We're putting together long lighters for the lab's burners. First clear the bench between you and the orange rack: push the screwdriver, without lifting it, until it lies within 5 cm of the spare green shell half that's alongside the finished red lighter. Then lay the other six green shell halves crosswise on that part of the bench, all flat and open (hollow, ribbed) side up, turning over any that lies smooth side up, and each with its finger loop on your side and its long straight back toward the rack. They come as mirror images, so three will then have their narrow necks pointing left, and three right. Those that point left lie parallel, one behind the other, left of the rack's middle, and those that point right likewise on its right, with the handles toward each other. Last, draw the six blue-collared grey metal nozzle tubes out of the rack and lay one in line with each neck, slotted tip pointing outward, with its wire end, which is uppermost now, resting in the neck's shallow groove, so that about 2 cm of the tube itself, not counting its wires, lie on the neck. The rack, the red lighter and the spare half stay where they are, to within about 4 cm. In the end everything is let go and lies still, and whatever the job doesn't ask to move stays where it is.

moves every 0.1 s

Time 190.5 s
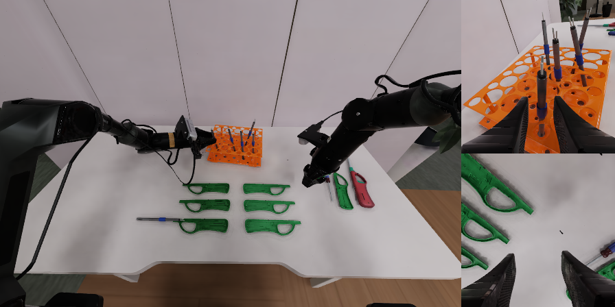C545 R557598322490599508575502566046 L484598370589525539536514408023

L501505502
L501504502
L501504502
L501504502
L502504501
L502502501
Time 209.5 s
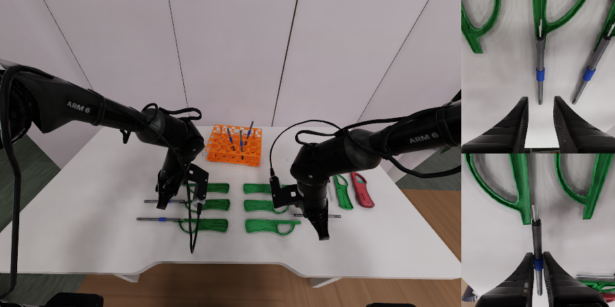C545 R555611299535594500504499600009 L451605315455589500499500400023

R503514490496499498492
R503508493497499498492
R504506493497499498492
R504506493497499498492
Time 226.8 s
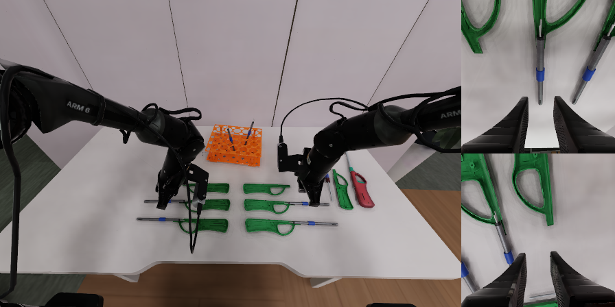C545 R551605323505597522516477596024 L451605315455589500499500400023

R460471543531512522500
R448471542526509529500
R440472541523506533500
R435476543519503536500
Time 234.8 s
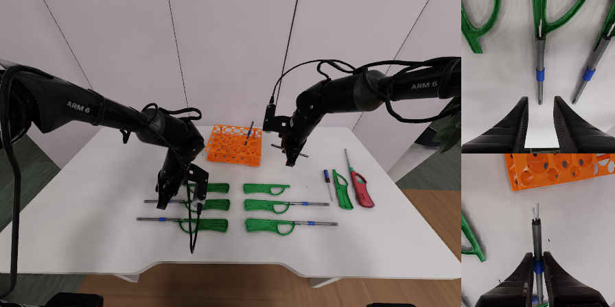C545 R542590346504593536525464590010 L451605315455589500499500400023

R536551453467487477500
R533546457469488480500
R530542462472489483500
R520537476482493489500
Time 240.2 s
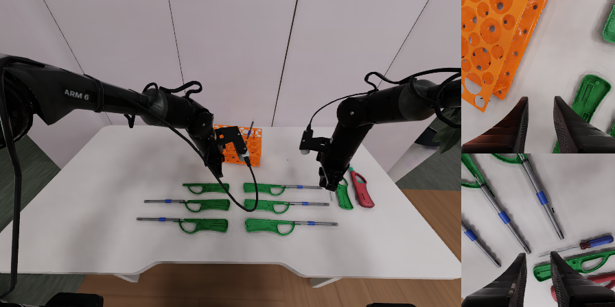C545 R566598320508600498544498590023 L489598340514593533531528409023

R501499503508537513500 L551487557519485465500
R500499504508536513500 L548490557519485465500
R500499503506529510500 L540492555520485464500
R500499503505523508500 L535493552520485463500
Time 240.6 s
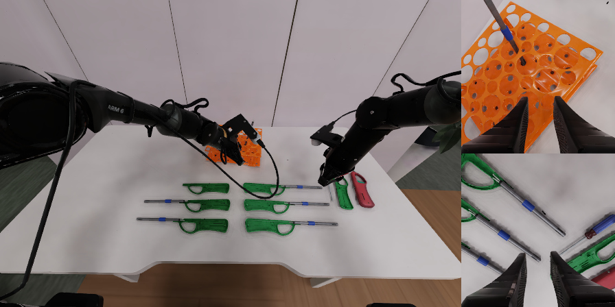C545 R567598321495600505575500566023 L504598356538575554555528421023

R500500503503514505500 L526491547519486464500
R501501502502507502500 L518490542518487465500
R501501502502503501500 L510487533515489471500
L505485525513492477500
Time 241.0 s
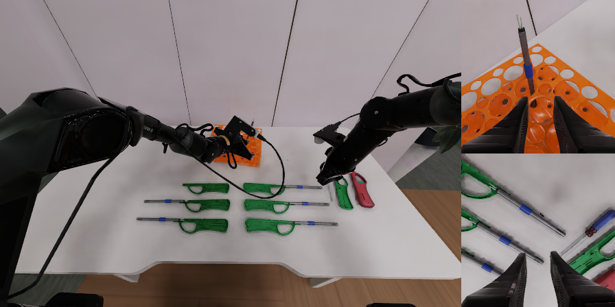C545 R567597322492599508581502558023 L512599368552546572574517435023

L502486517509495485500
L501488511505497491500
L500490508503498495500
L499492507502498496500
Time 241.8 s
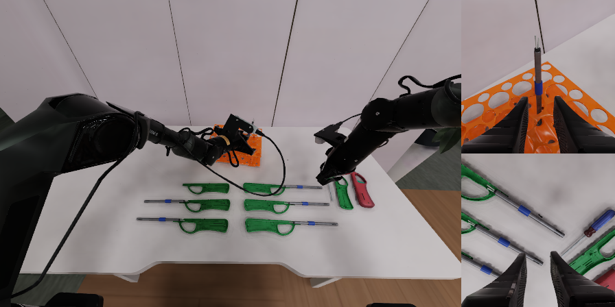C545 R567598322492599509582501557023 L513596372553536577579513439023

L499499502
hold
hold
hold
L507502507
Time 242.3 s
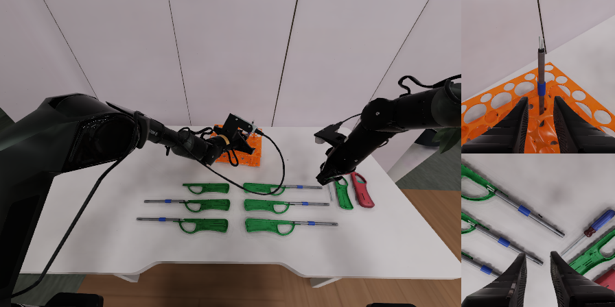C545 R567598322492599509582501557023 L513596373553536577579512440023

L513504515501501501500
L514507517
L513510515
L509510510
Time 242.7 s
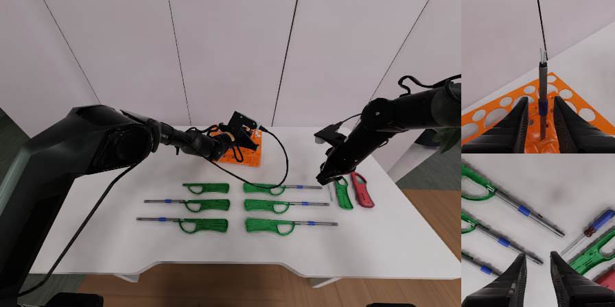C545 R567598322492599509582501557023 L517597379554534577579513440023

L507508507
L504505502
L502504500
L501503499
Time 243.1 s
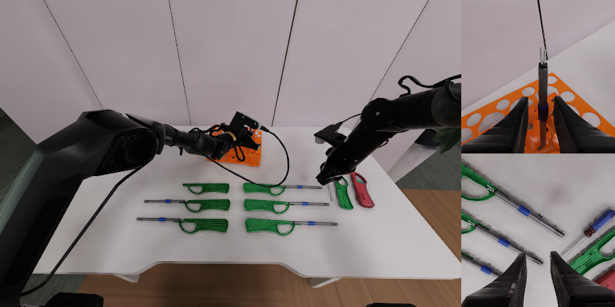C545 R567598322492599509582501557023 L518598380553534577579513440023

L501503499
L501502498
L501502498
L501502498
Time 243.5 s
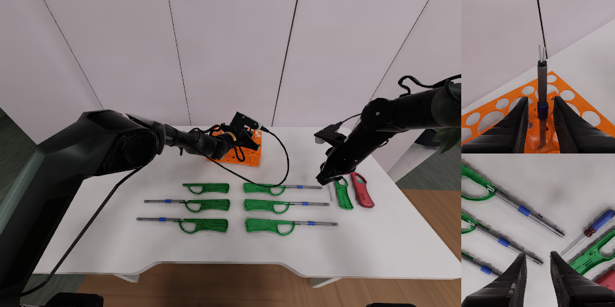C545 R567598322492599509582501557023 L518599380553535577579513440023

hold
L501500499500500500482
L501500499500500500482
L501500499500500500493
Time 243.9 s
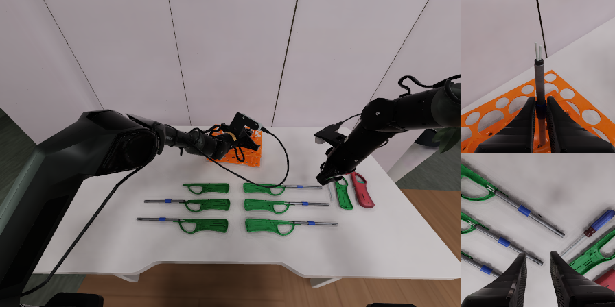C545 R567598322492599509582501557023 L518599380553536577578514439009

hold
hold
hold
L498498499501500495491
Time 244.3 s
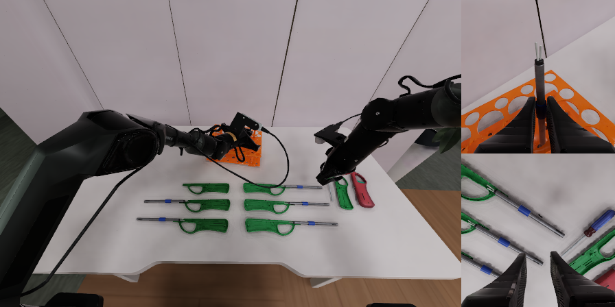C545 R567598322492599509582501557023 L518599380553536577578514439009

L495498499501500491491
L492494499502500488491
L490491500502500488491
L492481501502500491491
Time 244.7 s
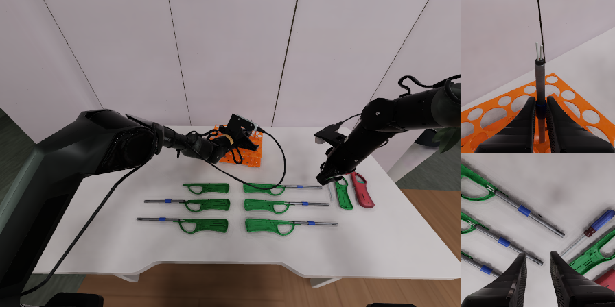C545 R567598322492599509582501557023 L517598379557529577579506439009

L494472501501500495491
L496462501501500497491
L496456502
L496463502
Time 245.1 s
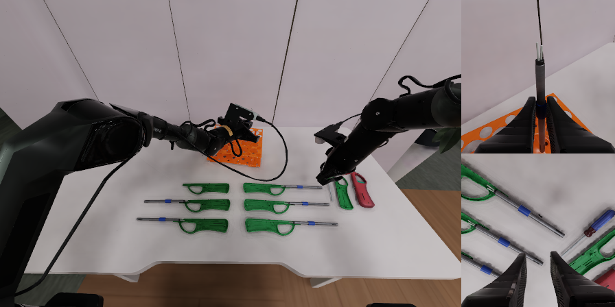C545 R567598322492599509582501557023 L517586379558526577579505438009

L495472501
L495486501
L495495501
L496499501
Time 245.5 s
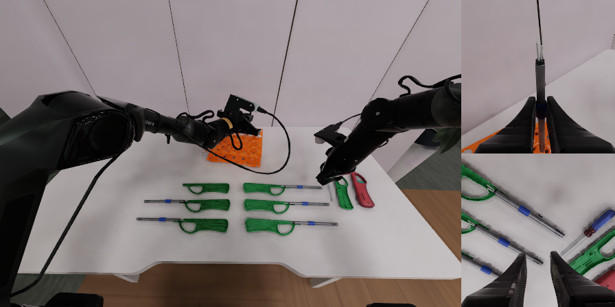C545 R567598322492599509582501557023 L517581379558526577579505439009

L496499501
L496499502
L496499502
L496499502
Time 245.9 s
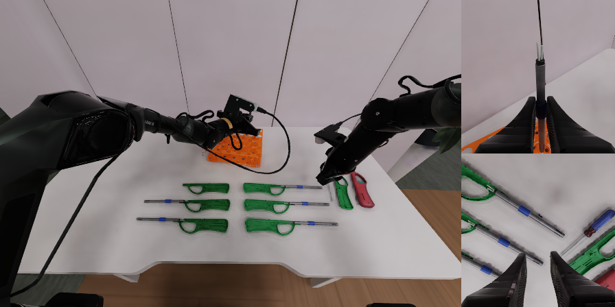C545 R567598322492599509582501557023 L517582379558526577579504439009

L497499501
L498499501
hold
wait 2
L494502499498500508491
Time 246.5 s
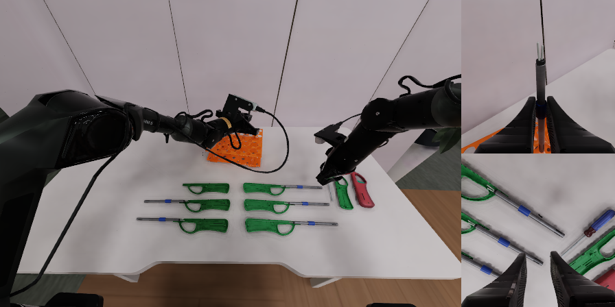C545 R567598322492599509582501557023 L516581379558527577579504439009

L489504499496500515491
L478506496493501526491
L471508492491502533491
L464508485489505537491
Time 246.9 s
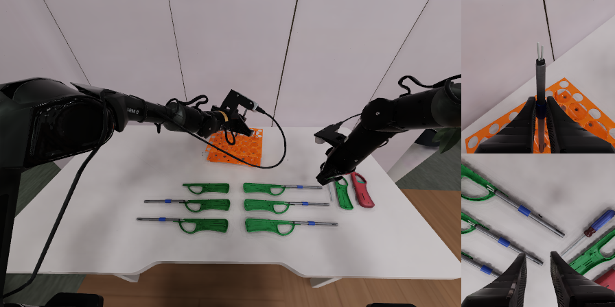C545 R567598322492599509582501557023 L508583377549548573574521436009

L461507480488507537491
L457509473485509535491
L455511468484511534491
L454518462482512533491
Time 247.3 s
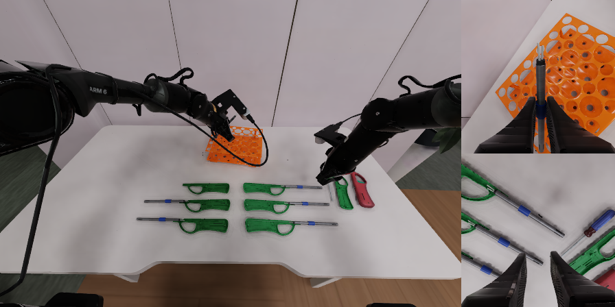C545 R567598322492599509582501557023 L493585369530575559555537425009

L453523458480513532491
L450532453479514531491
L447537451478515531491
L445540449477516530491
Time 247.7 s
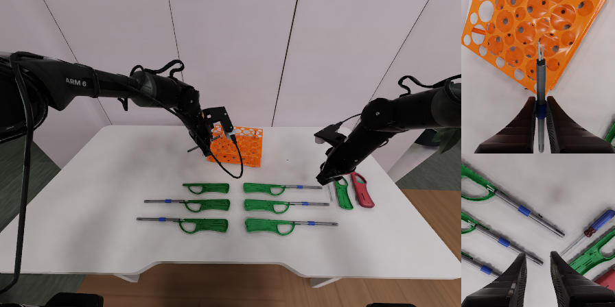C545 R567598322492599509582501557023 L477593354509593537530533410009

L445540449476516528491
L445535448475516527491
L444531447475516525491
L451530453477514521491
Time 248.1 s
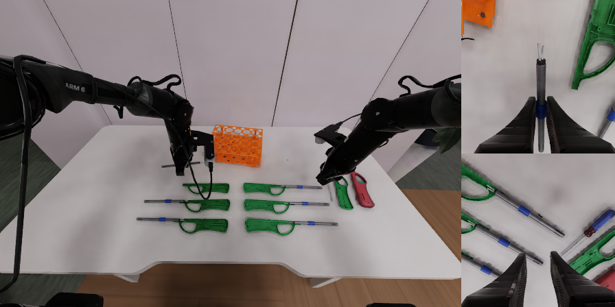C545 R567598322492599509582501557023 L462602340488598515510517402009

L459529460480511517491
L475529474487507511491
L487530485492504506491
L495522492496502503491
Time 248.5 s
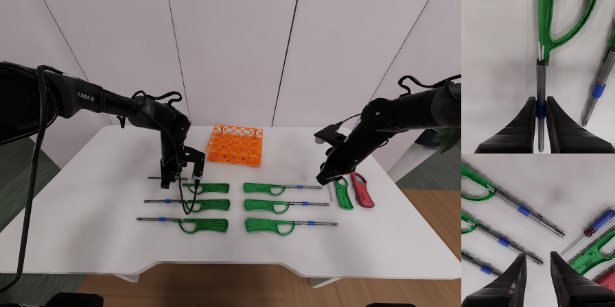C545 R567598322492599509582501557023 L452610331475597502500502400009

L498514496498502501491
L499508498
L499506497
L498506496
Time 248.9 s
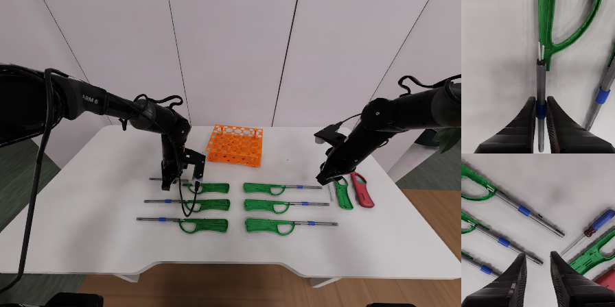C545 R567598322492599509582501557023 L452612332475597503499502400009

L498506496
L499505497
L499504498
L500502499
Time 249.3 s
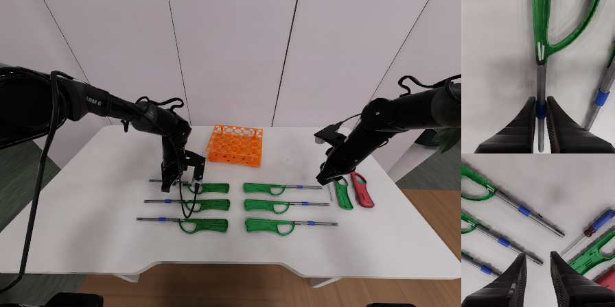C545 R567598322492599509582501557023 L452613331475597501499501400009

hold
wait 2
L500502500500500497491
L501505500500500494491
L501506500500500495491
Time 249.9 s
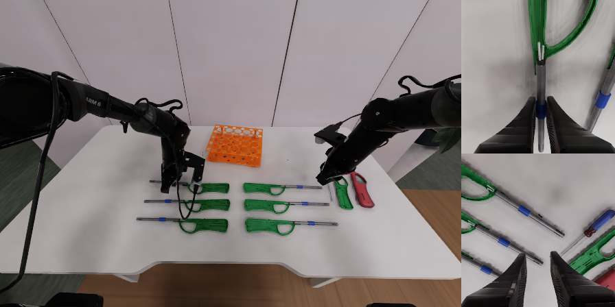C545 R567598322492599509582501557023 L452614331476597501497501400009

L501505501500499497491
L501503501
L502503500
L502502500
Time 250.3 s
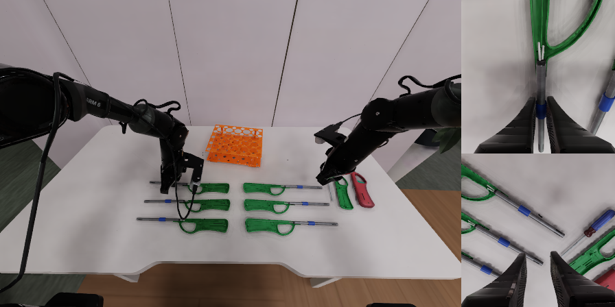C545 R567598322492599509582501557023 L451616331478597501498501400009

L502501500
hold
hold
hold
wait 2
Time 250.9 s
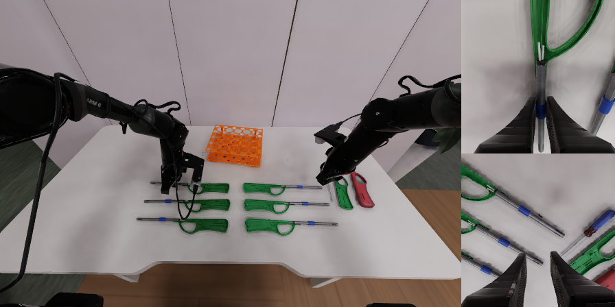C545 R567598322492599509582501557023 L452616331478598501498501400009

hold
L500500500500500500515
L500500500500500500515
L500500500500500500511
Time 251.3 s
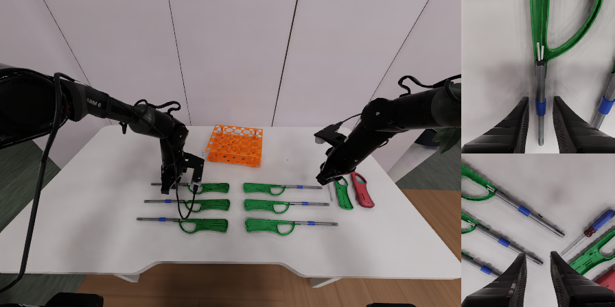C545 R567598322492599509582501557023 L452616331479598501498501400022

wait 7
L499488500
L499476500
L488463499
L478453498
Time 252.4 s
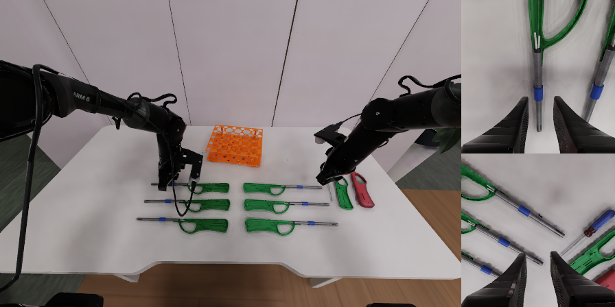C545 R567598322492599509582501557023 L450609330479598501498501400022

L464452497
L454456493
L459467491
L469476492
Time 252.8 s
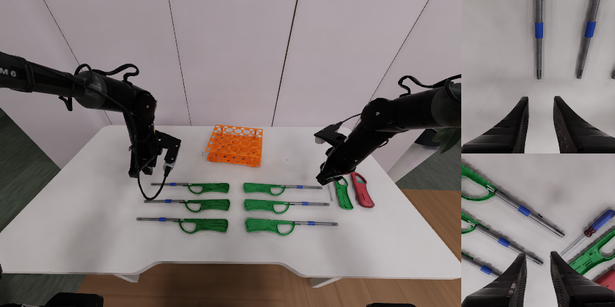C545 R567598322492599509582501557023 L438597331479598502500502400022

L483486494
L493493495
L498496495
L499497496
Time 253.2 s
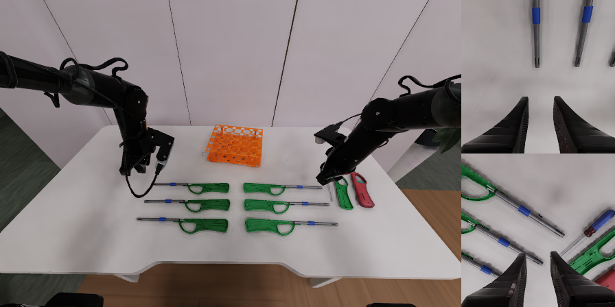C545 R567598322492599509582501557023 L435594330479598502499501400022

L499497496
L499497496
L499497497
L499499498
hold
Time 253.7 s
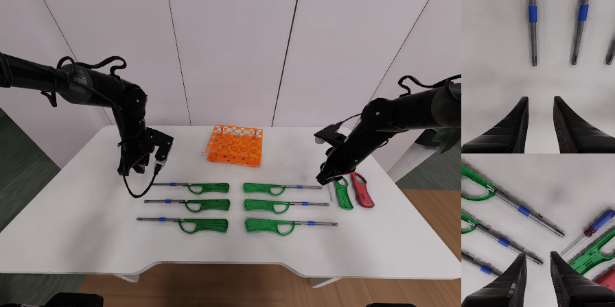C545 R567598322492599509582501557023 L434593329479598501499501400022

hold
hold
hold
hold
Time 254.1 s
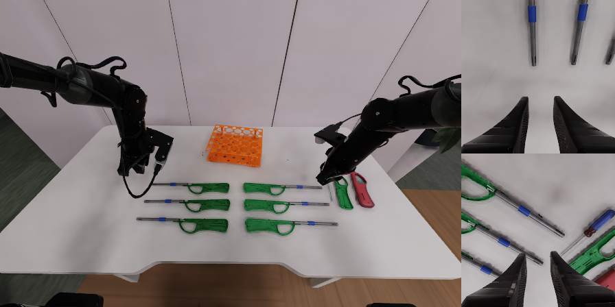C545 R567598322492599509582501557023 L434593329479598501499501400022

hold
hold
hold
hold
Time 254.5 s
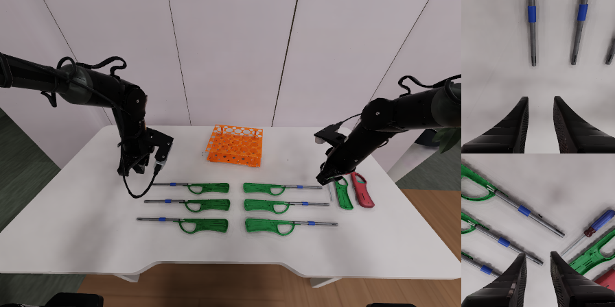C545 R567598322492599509582501557023 L434593329479598501499501400022

hold
hold
hold
hold
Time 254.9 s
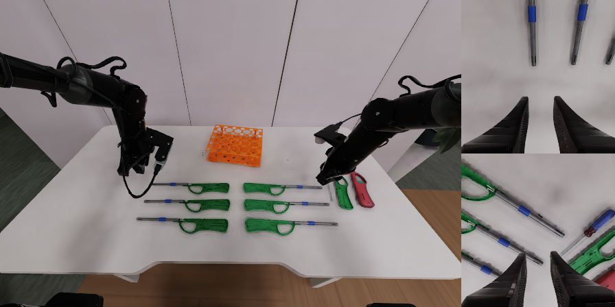C545 R567598322492599509582501557023 L434593329479598501499501400022

done
